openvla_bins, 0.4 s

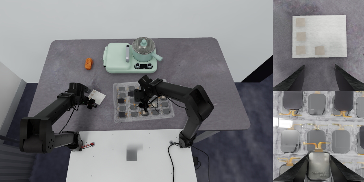R 13 79 947, -43 47 77, -12 -87 47, 34. L -296 67 952, 17 11 98, 89 41 -20, 45. Camera 916, 2 -48 -88

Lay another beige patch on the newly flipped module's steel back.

115 132 131 128 128 128 79 132 124 138 128 126 120 85
